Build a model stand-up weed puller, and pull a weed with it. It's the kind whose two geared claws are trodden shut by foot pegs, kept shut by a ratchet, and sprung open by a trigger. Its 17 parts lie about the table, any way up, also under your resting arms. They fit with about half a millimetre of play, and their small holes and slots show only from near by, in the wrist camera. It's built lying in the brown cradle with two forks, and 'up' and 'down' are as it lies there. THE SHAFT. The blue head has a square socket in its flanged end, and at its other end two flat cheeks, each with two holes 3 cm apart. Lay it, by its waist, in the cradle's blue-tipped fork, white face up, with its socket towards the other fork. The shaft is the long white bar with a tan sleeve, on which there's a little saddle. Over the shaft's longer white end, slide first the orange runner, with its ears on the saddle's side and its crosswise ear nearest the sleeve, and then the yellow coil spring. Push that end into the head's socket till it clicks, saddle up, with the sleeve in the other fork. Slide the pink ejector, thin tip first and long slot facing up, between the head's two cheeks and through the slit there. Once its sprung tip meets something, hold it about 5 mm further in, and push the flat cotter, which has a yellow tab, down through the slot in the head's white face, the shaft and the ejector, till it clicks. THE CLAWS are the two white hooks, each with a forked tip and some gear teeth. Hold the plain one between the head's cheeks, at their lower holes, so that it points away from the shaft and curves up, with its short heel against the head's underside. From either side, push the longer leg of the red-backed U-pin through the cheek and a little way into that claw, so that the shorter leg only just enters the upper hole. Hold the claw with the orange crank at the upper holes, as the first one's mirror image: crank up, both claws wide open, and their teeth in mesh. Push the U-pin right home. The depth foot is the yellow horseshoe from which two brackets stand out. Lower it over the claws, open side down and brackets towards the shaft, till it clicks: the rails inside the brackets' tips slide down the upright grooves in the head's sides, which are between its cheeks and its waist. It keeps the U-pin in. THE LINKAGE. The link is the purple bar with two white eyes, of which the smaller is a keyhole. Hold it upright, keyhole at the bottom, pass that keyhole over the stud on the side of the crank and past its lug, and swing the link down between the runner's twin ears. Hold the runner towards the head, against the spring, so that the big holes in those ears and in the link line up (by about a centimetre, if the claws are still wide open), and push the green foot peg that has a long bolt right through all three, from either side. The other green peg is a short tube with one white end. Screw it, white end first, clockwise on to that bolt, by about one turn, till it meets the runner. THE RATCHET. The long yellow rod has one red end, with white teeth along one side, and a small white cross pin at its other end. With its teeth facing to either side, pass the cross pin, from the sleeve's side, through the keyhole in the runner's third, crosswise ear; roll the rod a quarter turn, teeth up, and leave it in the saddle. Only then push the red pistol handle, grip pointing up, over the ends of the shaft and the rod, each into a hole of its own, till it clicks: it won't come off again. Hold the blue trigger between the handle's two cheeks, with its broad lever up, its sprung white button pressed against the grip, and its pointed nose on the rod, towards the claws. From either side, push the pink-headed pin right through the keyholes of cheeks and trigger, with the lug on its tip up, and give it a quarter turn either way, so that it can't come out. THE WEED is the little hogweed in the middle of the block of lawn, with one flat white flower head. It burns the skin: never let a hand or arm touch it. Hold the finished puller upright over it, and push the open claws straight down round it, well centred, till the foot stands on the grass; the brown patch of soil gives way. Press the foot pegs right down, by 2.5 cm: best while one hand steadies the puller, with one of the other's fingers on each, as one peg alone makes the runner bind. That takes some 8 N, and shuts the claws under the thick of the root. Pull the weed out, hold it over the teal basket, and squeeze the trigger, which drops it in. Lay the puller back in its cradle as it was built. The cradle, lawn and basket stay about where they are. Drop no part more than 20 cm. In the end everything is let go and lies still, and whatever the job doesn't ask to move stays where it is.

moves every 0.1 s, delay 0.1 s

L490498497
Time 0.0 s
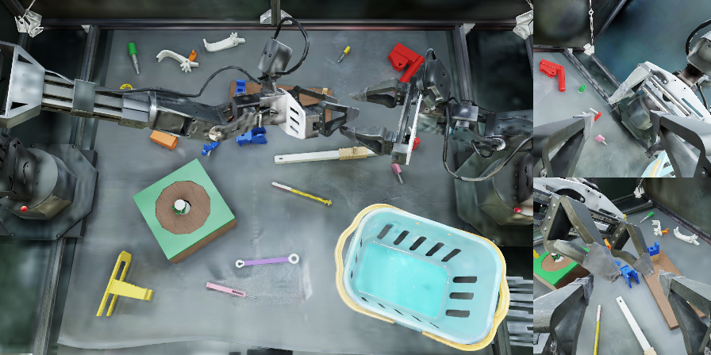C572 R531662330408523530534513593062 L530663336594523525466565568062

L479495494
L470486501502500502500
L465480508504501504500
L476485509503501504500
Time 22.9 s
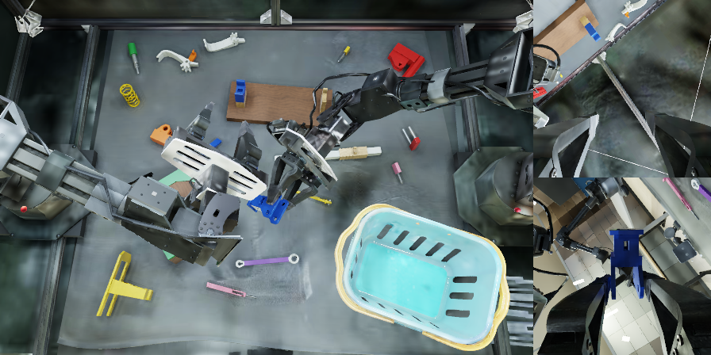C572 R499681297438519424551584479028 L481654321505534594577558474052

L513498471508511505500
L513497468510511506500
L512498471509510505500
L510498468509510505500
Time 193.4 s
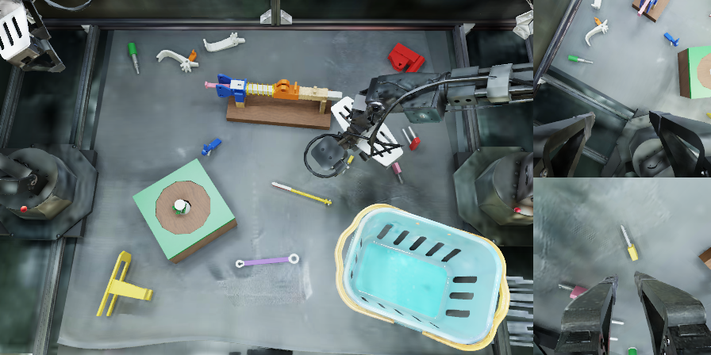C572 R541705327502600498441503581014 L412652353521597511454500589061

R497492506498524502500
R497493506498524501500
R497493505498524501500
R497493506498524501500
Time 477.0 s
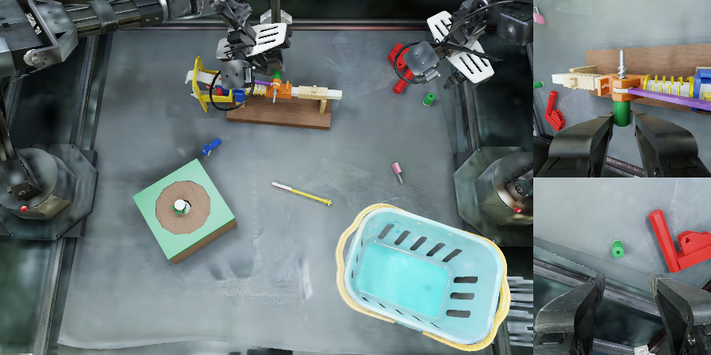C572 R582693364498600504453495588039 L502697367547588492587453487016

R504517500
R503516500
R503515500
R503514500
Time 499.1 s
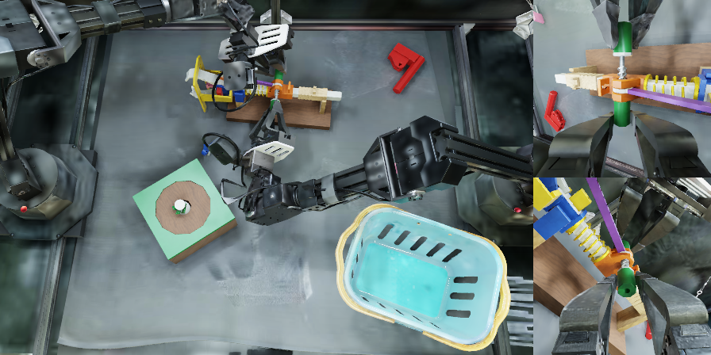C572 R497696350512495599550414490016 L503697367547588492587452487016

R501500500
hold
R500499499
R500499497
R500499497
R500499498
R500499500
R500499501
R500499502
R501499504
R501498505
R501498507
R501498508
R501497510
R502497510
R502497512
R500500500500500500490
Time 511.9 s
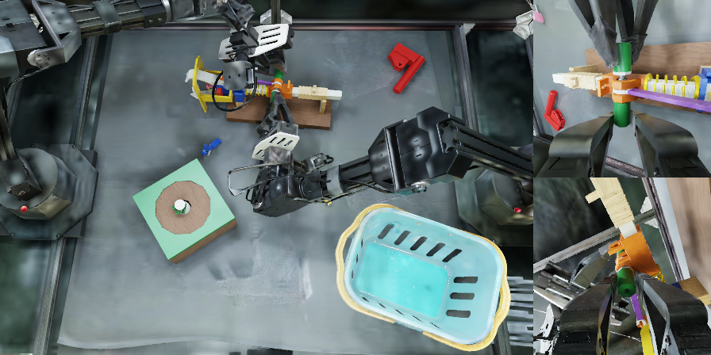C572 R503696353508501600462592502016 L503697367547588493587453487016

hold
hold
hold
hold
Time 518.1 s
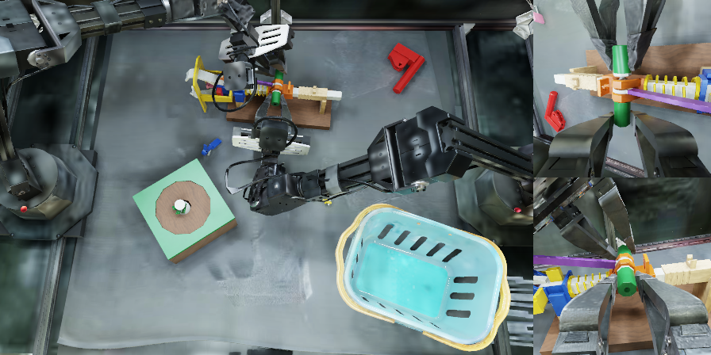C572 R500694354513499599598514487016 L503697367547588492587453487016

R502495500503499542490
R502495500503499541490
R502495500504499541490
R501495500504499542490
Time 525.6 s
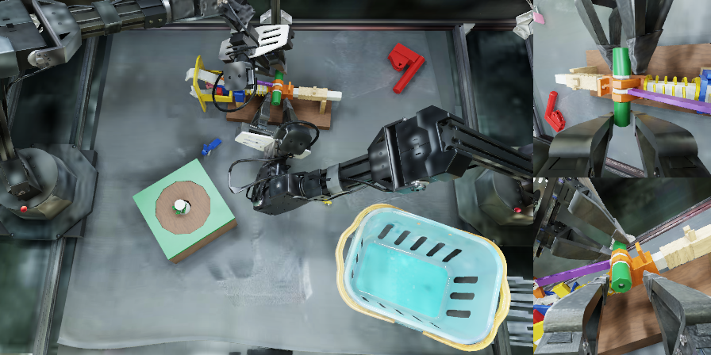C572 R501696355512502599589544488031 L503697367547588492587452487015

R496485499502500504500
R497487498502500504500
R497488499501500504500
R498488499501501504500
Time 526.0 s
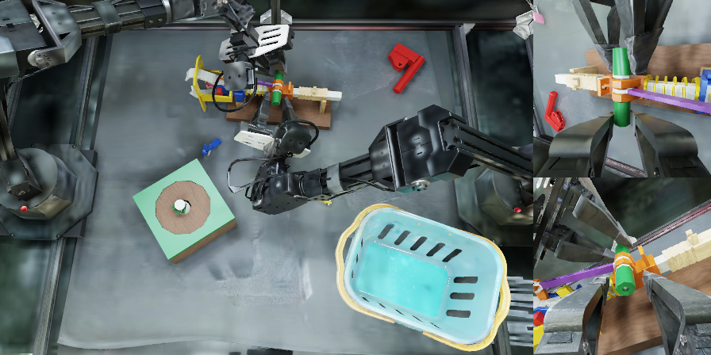C572 R501695355512501599589544488031 L503697367547588492587453487015

R498488499501500504500
R498488499501500504500
R497489498501500504500
R497488498501500504500
R498489499501500504500
R497488499501500504500
R497488499501500504500
R497488498501500504500
R497488498501500504500
R497488499501500504500
R497488499501500504500
R497488499501500504500
R497488498501500504500
R498489499501500504500
R497489498501500504500
R497488499501500504500
R498489499501500504500
R497488499501500504500
R497488499501500504500
R497488498501500504500
R497488499501500504500
R497488499501500504500
R497488499501500504493
R497487498501501504493
R497487498501500504472
R497487498501500504475
R497487498501500504484
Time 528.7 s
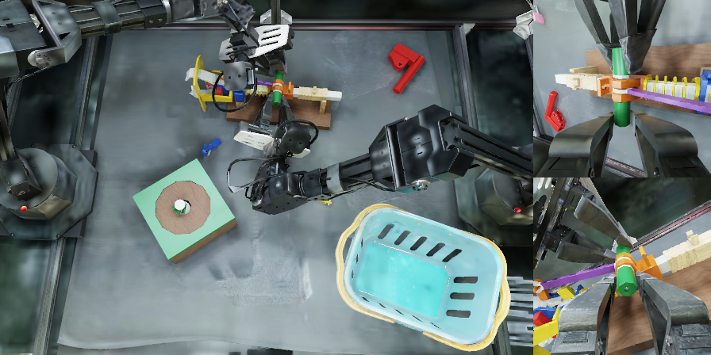C572 R501694355512501599589544488017 L503697367547588492587452487016

R497488498501500504484
R497488498501500504484
R497488499502500513490
R497488499503500523490
R497488499503500529490
R497488499503500530490
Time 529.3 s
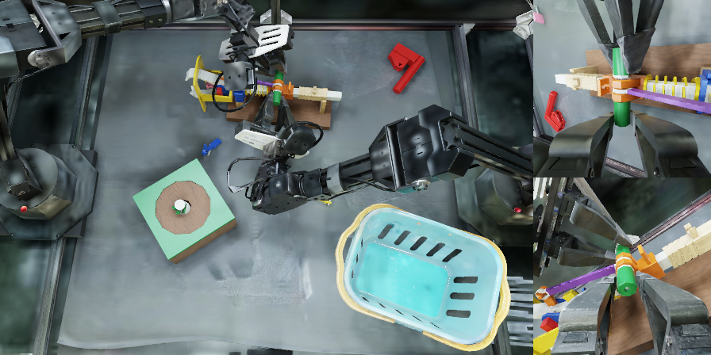C572 R501694355512502599582557489017 L503697367547588492587453487016

R498489499504500529490
R498488498504500529490
R499489498504500529490
R499489498504500529490
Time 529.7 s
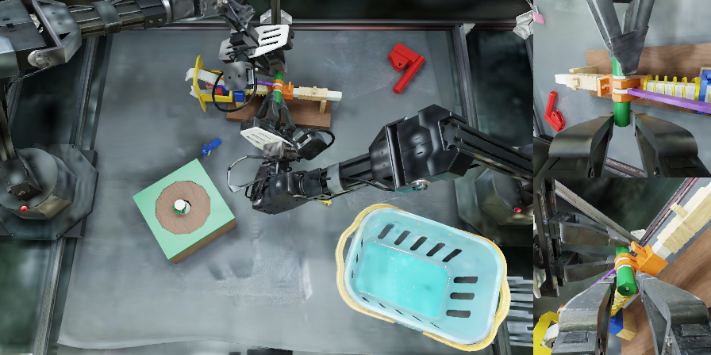C572 R502695355512503599558581491017 L503697367547588492587453487016

R499490498504500528490
R499492499504499528490
R499493499504498527490
R500500500500500500490
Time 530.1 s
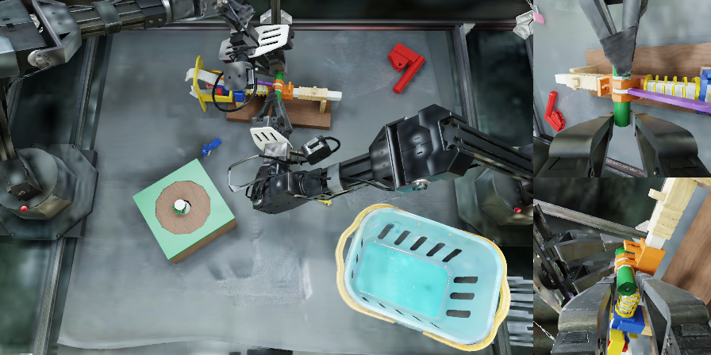C572 R502695355510503599529596495017 L503697367547588492587452487016

R500500500500500500490
hold
R500499500500500505490
hold
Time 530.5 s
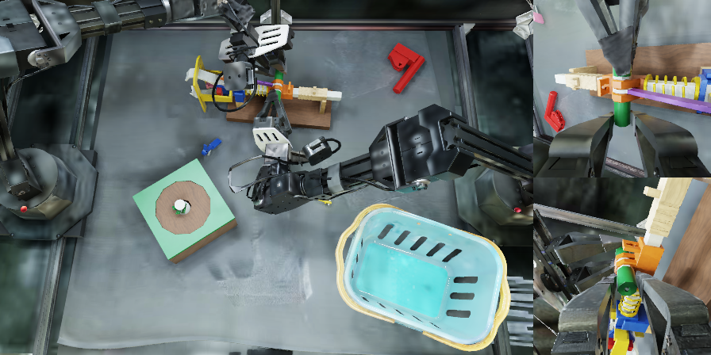C572 R502695355509502600526596495017 L503697367547588492587453487016

hold
hold
R501497500500500501514
R501495500500500501514
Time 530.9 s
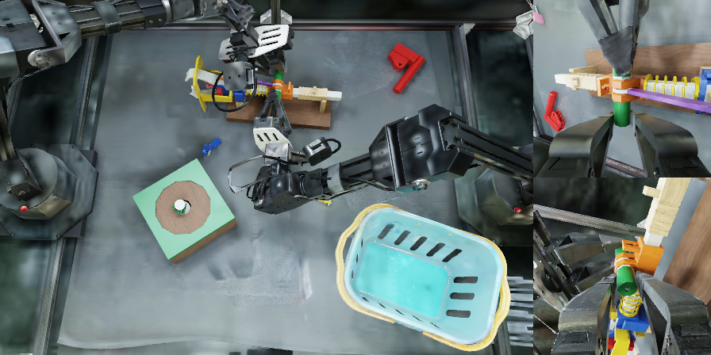C572 R502695355509502600525597495017 L503697367547588492587453487016

R500495500500501501512 L500500500500500500514
R500494500 L500500500500500500508
R499492500 L500500500500500500506
R499492500
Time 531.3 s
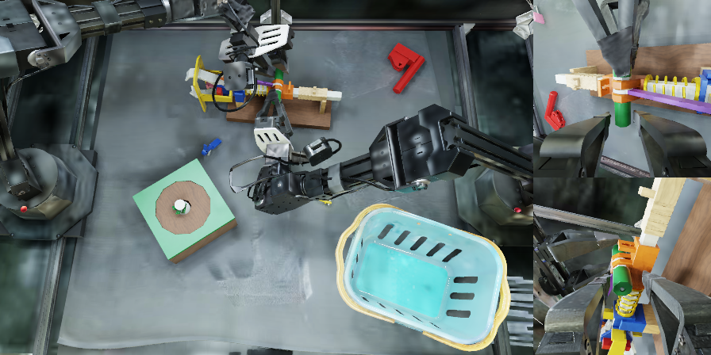C572 R502696355509504600526597494030 L503697367547588492587452487024

R499492499
R499492499
R497488488
R496484475
R492479469499495498500 L495491503
R488475467497489495500 L491483505
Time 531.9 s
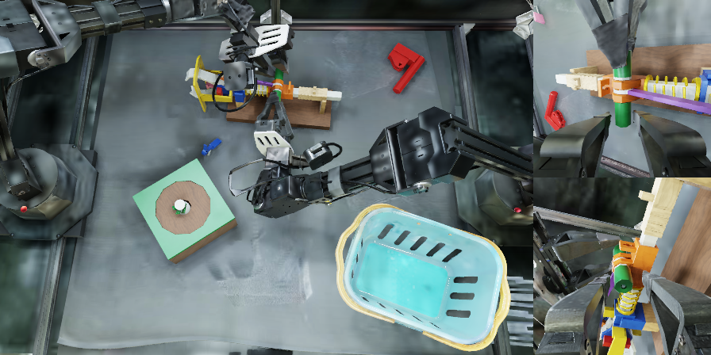C572 R503695351510504599527596494030 L503697367547588492587453487024

R490475479495485493500 L483473511501500501500
R493479490494483491500 L476468515502500502500
R495484497496489494500 L482475515
R497487497497490495500 L476483514503501503500
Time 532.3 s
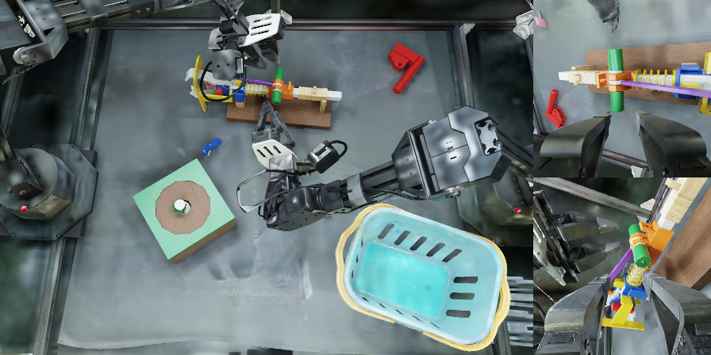C572 R500689345494510599537593493030 L497691369544589491588455486024

R498489496498489494500 L469487514504503506500
R498487496497488493500 L462488515505503508500
R498488494497488493500 L458492515504502510500
R499489492497487493500 L456494513504502511500
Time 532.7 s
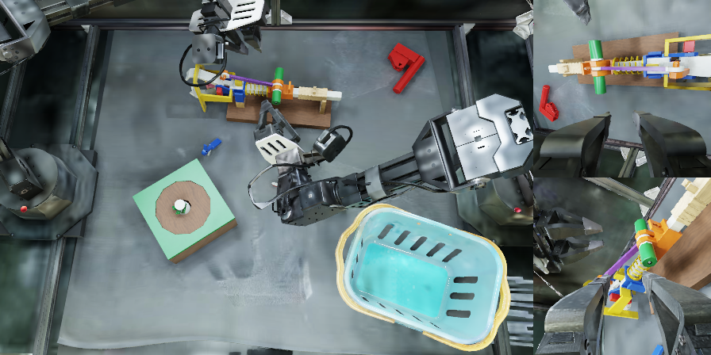C572 R500687345483516597546589493030 L487686373538592494590461481024

R500490491498487493500 L456495512504503511500
R501491490498487493500 L456496511503502511500
R502492489498487492500 L455495510503502511500
R502493489498487492500 L455496509503502511500
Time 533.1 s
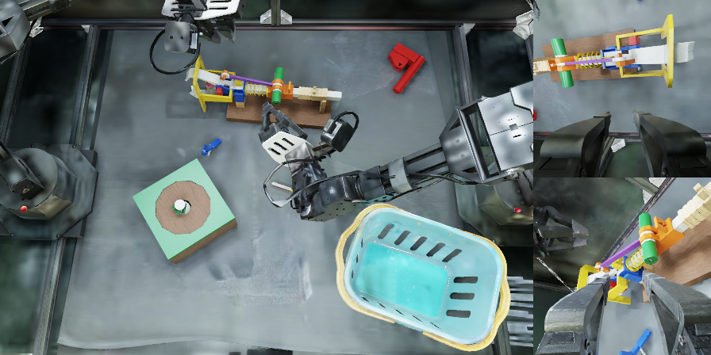C572 R501685343471523593555583497030 L473684377526596498594474477024

R503494489499486493500 L455495508502501511500
R505496488499486493500 L455494507502501512500
R505496488499487492500 L455494507502501512500
R506497487499486491500 L454495506502500512500
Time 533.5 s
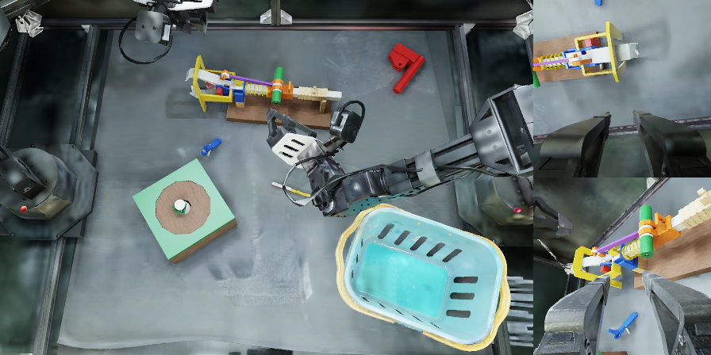C572 R503685341459530586564577504030 L459681380514599501596486474024

R507499487499484491500 L454494505501500512500
R506499489499487493500 L463496504501500509500
R504499490500485492500 L478499502500500506500
R503501491500483490500 L489502500500500503500
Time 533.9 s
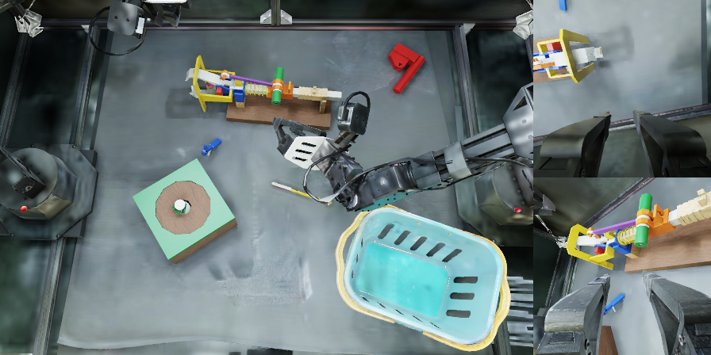C572 R505685337449537578570570513030 L447678382504600503596497474024

R500500494500481490500 L495503500
R499500498500481490500 L496504500
R499500500501481490500 L496504500
R499499499502481490500 L496504500
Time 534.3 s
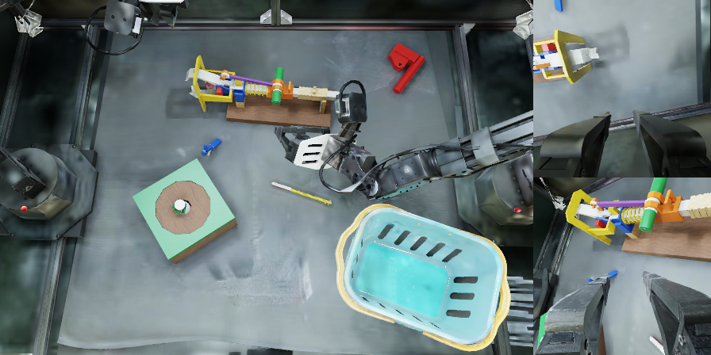C572 R506686335438545564574561530030 L445678382503600503597498474024

R500499497503480490500 L496503500
R502500496503480490500 L496503500
R505500496504480491500 L496503500
R507501495504480491500 L496503500
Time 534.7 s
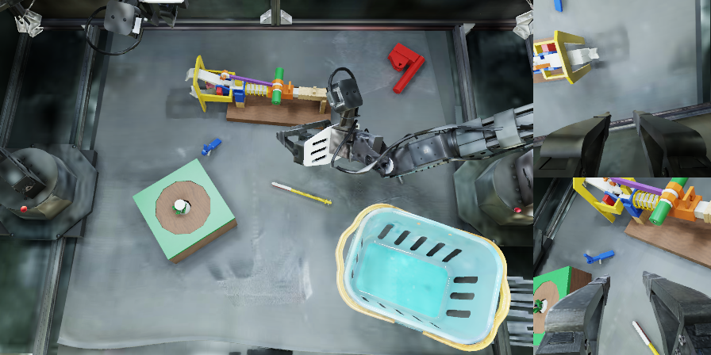C572 R506686333430552548571550549030 L445678382503600503597498474024

R509502493504480491500 L496504500
R510502493504480491500 L497503501
R512502493505481492500 L496503501
R513503492505481492500 L497503501
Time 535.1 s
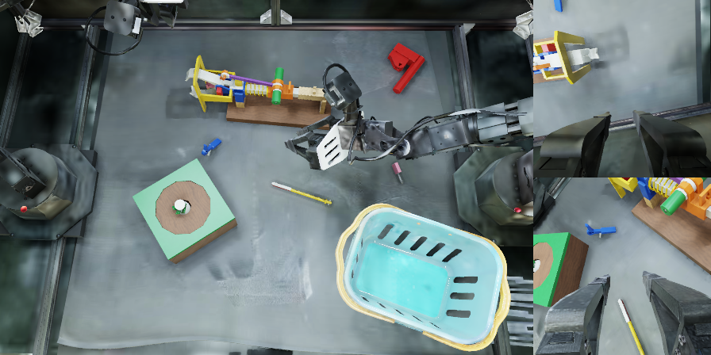C572 R509686330426559532561540569030 L445678382503600503597498474024

R509501496509482493500 L497503501
R505498502511483495500 L497503501
R503502494505486495500 L497504500
R503506486498489495500 L496504500
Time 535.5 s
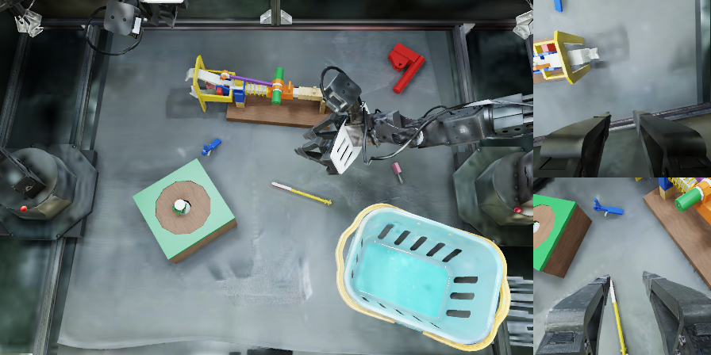C572 R512686327425562521546528584030 L445678382503600503597498474024

R502508482494491496500 L497503500
R501507485494494497500 L497503501
R495500495501493500500 L497503501
R490495503505493502500 L498503500
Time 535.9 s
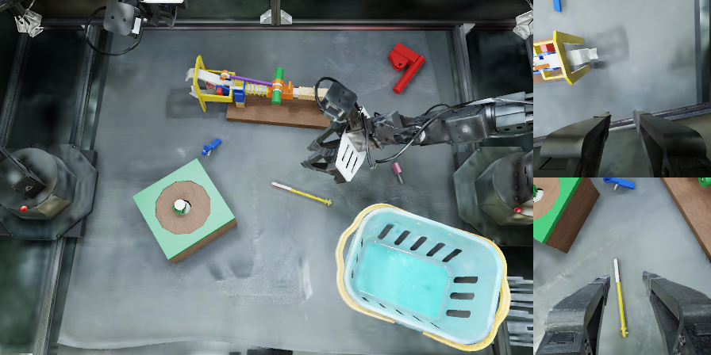C572 R515689322428569511539527588030 L445678382502600503596499474024

R487493507506494503500 L497503501
R487494510506497503500 L497503501
R488497506505495502500 L497503501
R488498501505491500500 L497503501
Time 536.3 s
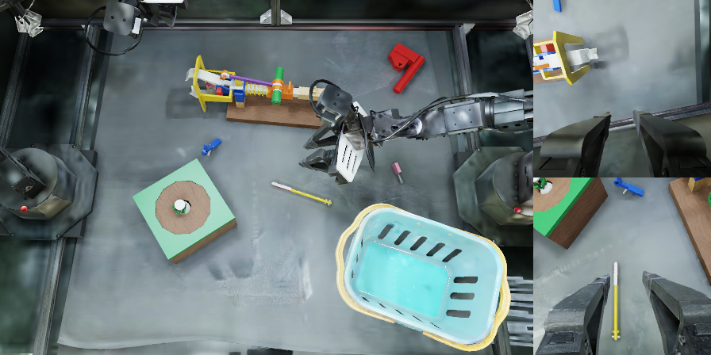C572 R513688322426567509529519594030 L445678382502600503596499474024

R488500499504490499500 L497503501
R490500501503494499500 L498503500
R492500503 L499502500
R493500503 L499502500
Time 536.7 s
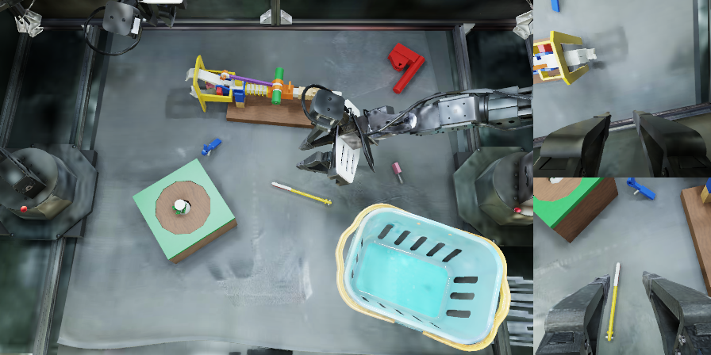C572 R511688321427568505519514597030 L445678382502600503596499474024

R493499504 L500502500
R493499503
R494499503
R493499504
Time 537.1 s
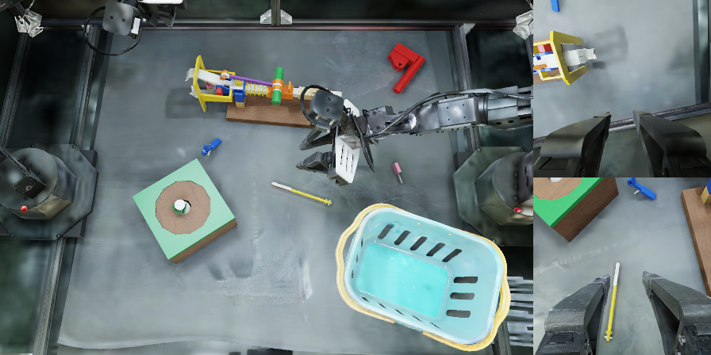C572 R511688321427568505518513597030 L445678382502600503596499474024

R493499504
R493500503 L500502500
R494499503
R494499504
R493499504
R494499503
R494499503
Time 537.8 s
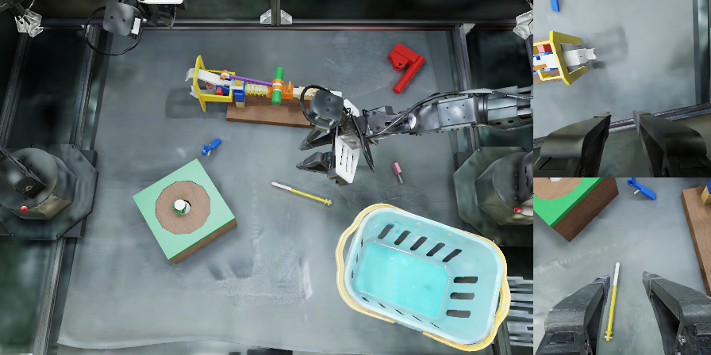C572 R511688321427568504518513597030 L445678382502600503596499474024

R494499503
R493499504
R494499503
R494499503
R493499504
R494499503
R494499503
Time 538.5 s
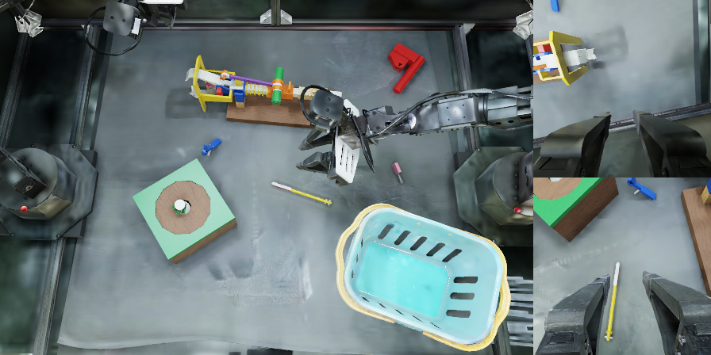C572 R511688321427568504518513597030 L445679382502600503596499474024

R494499504
R494499503
R493499504
R493499504
R492500500503494499500
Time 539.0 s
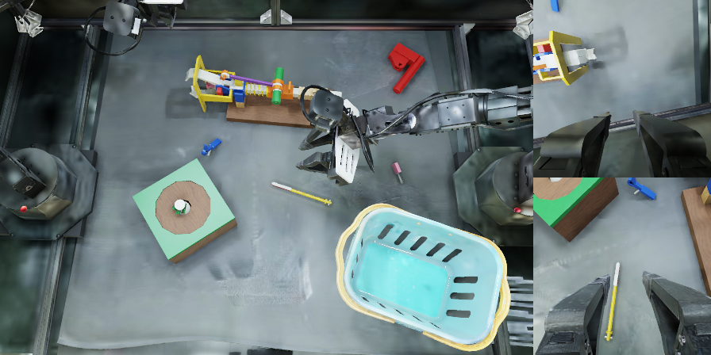C572 R511688321427568504518513597030 L445679382502600503596499474024

R490501497506487498500
R489501496508483497500
R489502497509482497500
R490502498510481497500
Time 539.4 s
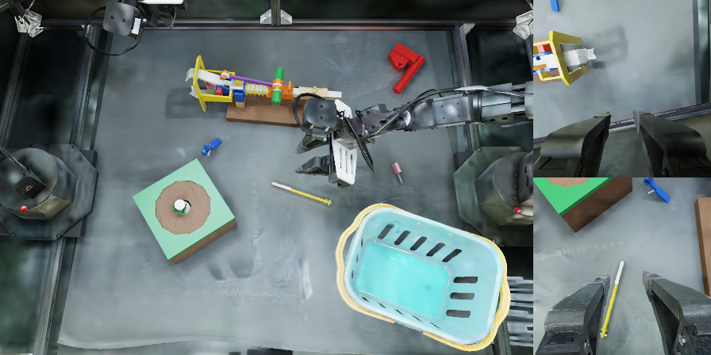C572 R510688318429570497502506600030 L445679382502600503596499474024

R491502498509481497500
R492502499509481497500
R493502500509482497500
R494503501509482497500
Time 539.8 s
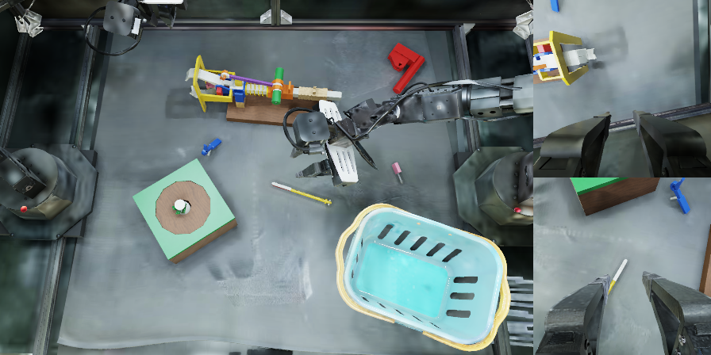C572 R509689316434574489476494597030 L445679382502600503596499474024

R494503501508481497500
R495503503508481497500
R496503503507482497500
R497503504507482497500
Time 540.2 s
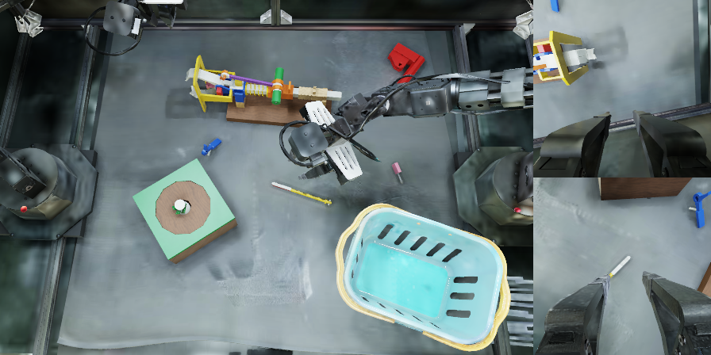C572 R510690314441579481452485586030 L445679382502600503596499474024

R497503504508481497500
R499503506507481497500
R499502506507481497500
R500502507506481497500
